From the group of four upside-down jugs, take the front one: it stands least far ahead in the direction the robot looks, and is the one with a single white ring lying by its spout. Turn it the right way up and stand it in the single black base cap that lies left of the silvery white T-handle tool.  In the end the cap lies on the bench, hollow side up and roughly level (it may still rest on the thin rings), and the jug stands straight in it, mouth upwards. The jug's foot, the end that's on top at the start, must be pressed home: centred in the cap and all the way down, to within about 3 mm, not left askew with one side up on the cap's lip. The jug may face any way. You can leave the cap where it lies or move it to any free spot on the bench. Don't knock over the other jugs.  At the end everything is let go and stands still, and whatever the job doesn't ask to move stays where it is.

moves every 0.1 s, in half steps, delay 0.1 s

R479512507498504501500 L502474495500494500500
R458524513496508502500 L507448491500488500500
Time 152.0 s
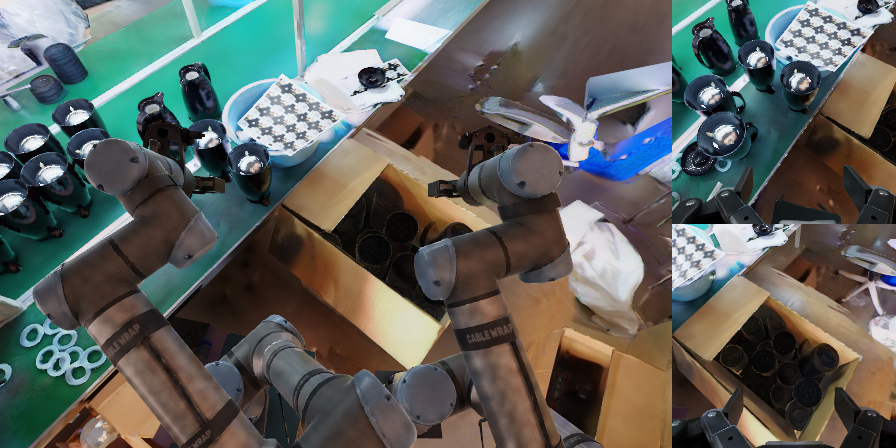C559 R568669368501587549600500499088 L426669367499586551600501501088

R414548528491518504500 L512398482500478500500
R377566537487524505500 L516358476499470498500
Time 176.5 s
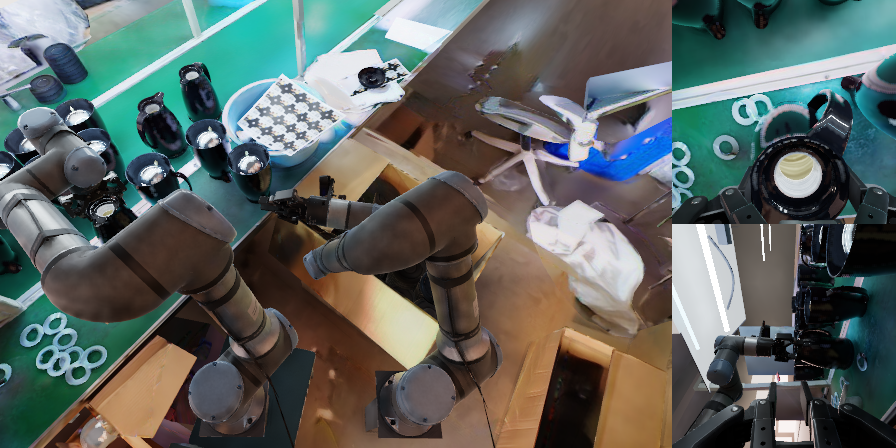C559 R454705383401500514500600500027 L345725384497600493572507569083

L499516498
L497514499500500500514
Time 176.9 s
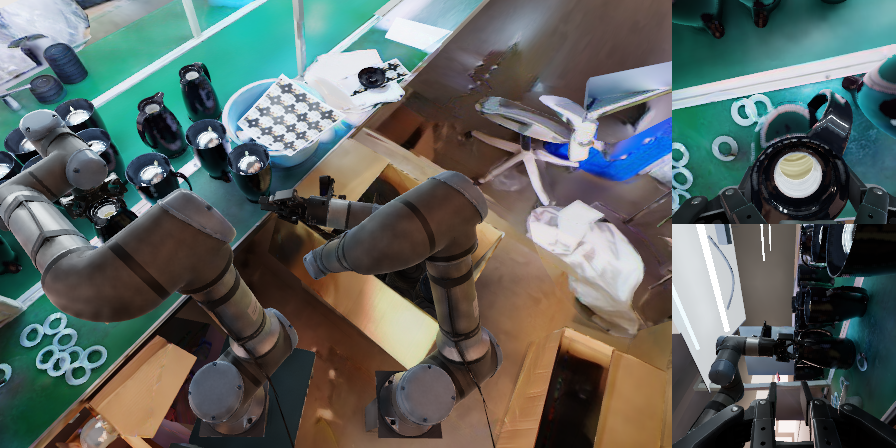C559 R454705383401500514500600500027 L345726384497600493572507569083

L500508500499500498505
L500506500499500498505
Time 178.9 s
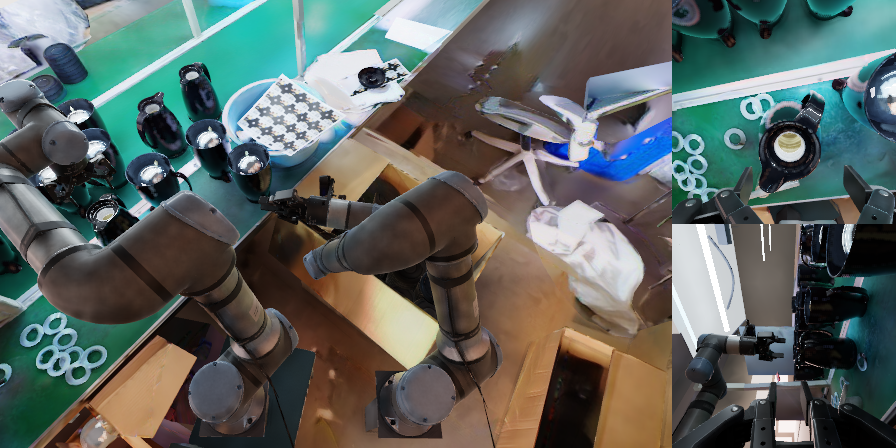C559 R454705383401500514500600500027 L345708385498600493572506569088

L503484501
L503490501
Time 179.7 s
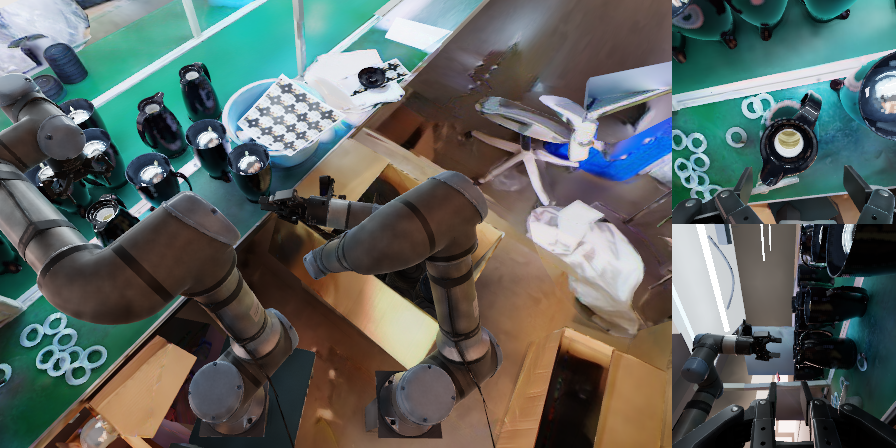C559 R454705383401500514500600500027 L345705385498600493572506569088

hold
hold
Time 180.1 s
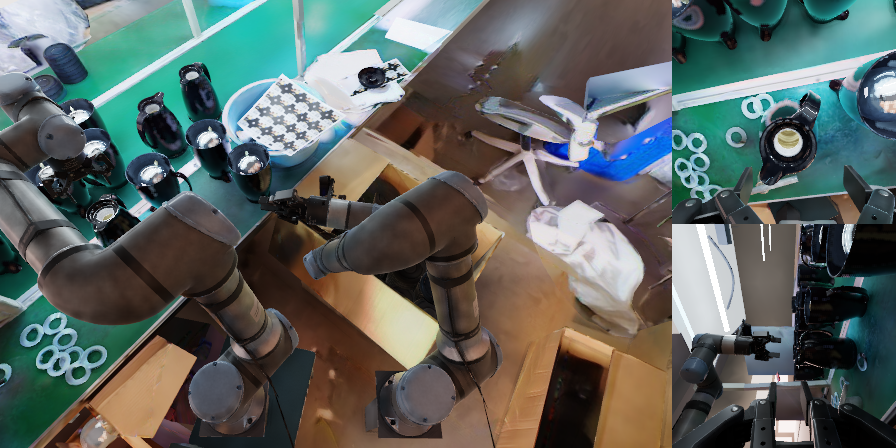C559 R454705383401500514500600500027 L345705385498600493572506569088

hold
hold
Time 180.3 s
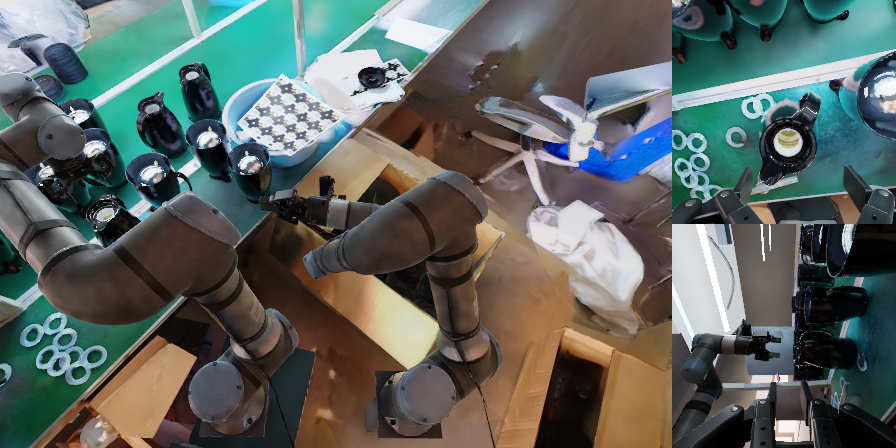C559 R454705383401500514500600500027 L345705385498600493572506569088

hold
hold
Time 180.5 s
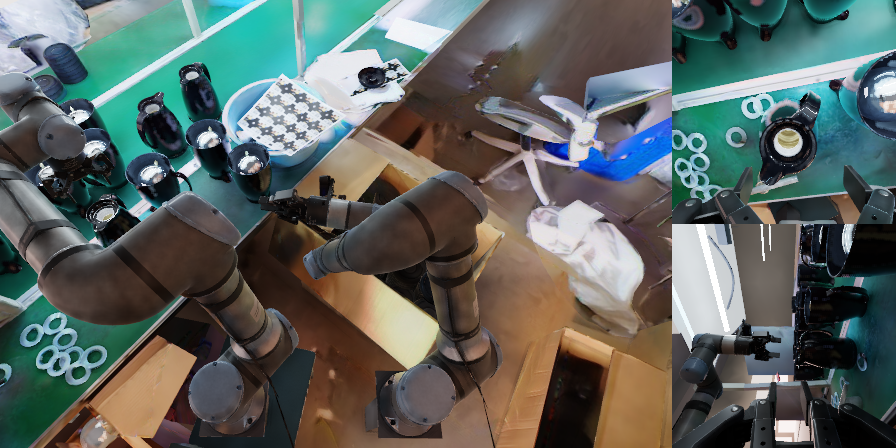C559 R454705383401500514500600500027 L345705385498600493572506569088

hold
hold
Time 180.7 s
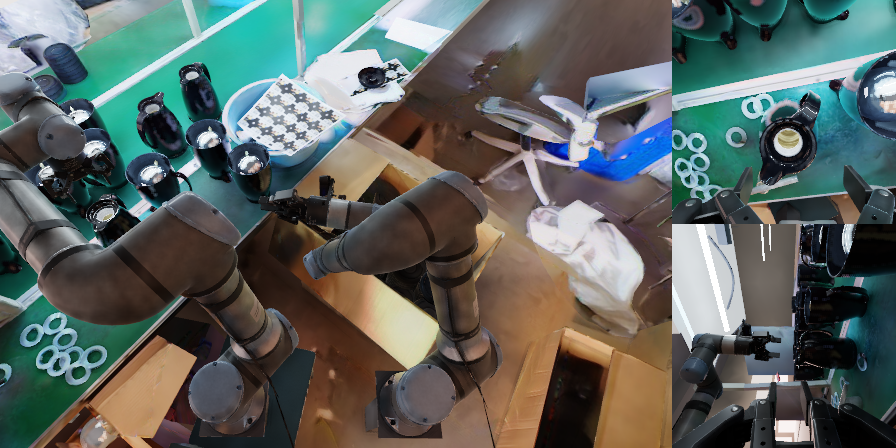C559 R454705383401500514500600500027 L345705385498600493572506569088

hold
hold
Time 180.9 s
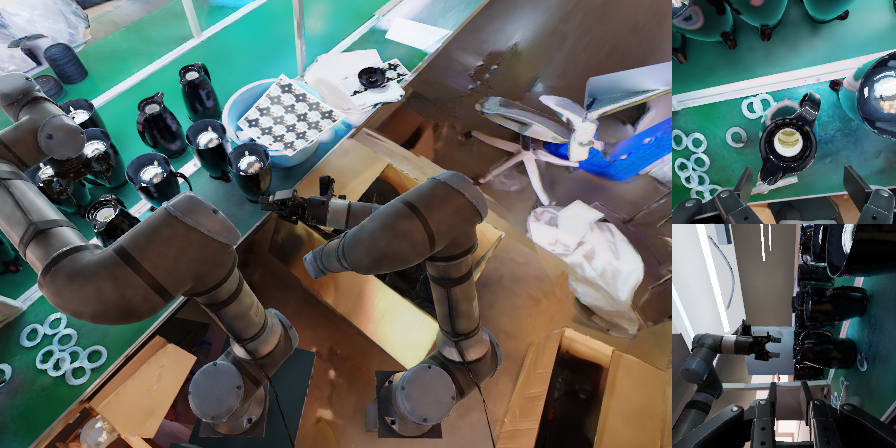C559 R454705383401500514500600500027 L345705385498600493572506569088

hold
hold
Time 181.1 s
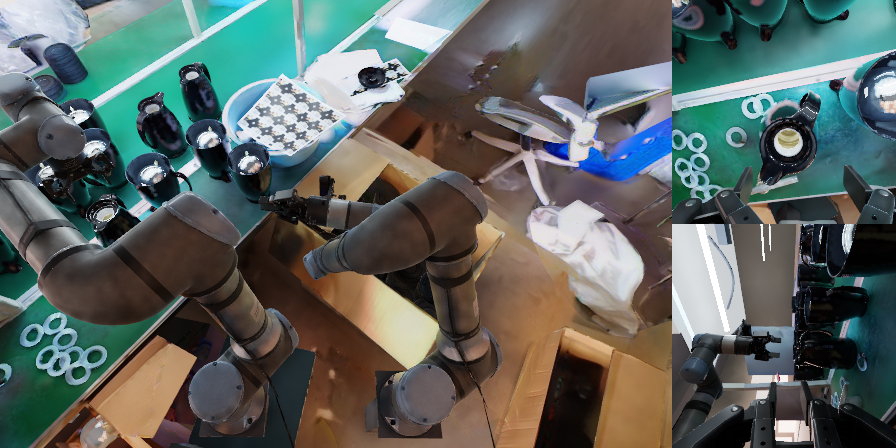C559 R454705383401500514500600500027 L345705385498600493572506569088

done
